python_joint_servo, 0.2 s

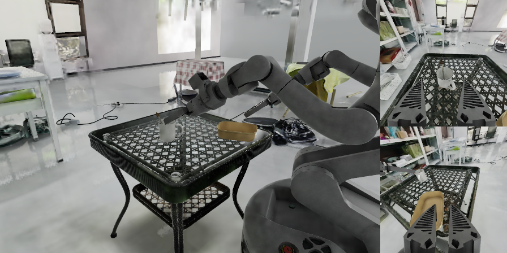R joints -92 -1 -5 -156 5 -64 2, 397 -128 90, 75 22 -63, 15 -98 -16, 41. L joints 50 12 6 -127 -9 69 -7, 618 140 124, 79 -24 -57, -29 -96 0, 119. Camera 185 951 441, 40 -84 -36, -91 -42 0
right.servo_j([-1.599, -0.025, -0.091, -2.721, 0.096, -1.117, 0.043])
right.gripper.move(0.041)
left.servo_j([0.877, 0.205, 0.103, -2.208, -0.165, 1.198, -0.119])
left.gripper.move(0.119)

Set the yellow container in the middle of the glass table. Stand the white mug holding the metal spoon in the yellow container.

right.servo_j([-1.583, -0.025, -0.091, -2.712, 0.100, -1.126, 0.048])
right.gripper.move(0.042)
left.servo_j([0.859, 0.210, 0.111, -2.184, -0.166, 1.186, -0.125])
